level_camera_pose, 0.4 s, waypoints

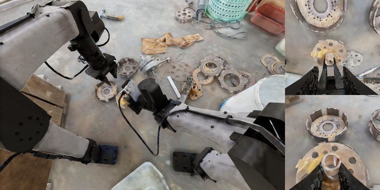R -85 492 194, -72 57 40, 53 6 85, 23. L -141 412 240, 21 96 -16, 56 1 83, 38. Camera 554, -3 92 38, 100 3 0
R479623299428557540553506585023 L465603310521596484556501583038

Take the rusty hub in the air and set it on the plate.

R476617302428549549557501582000 L465603310521596484556501583039
